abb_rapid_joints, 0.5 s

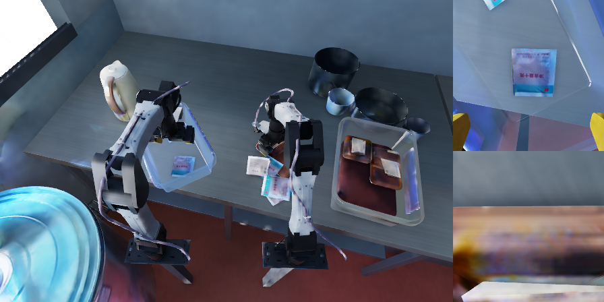R joints 7 131 102 -63 2 -37, 431 -186 17, -1 -3 -100, 69 -72 1, 71. L joints -7 96 90 -74 -1 -7, 338 192 179, 18 1 -98, -1 -100 -1, 93. Camera -179 -20 890, 56 3 -83, 3 -100 -1
T_ROB_R: MoveAbsJ [6.5,130.5,102.3,-62.7,2.1,-37.2], vmax, fine, tool0;
T_ROB_R: g_MoveTo 71.2;
T_ROB_L: MoveAbsJ [-7.2,95.9,89.8,-73.6,-1.5,-6.5], vmax, fine, tool0;
T_ROB_L: g_MoveTo 92.6;

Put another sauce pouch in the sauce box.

T_ROB_R: MoveAbsJ [6.4,128.5,114.3,-76.7,1.6,-37.3], vmax, fine, tool0;
T_ROB_R: g_MoveTo 66.3;
T_ROB_L: g_MoveTo 94.0;
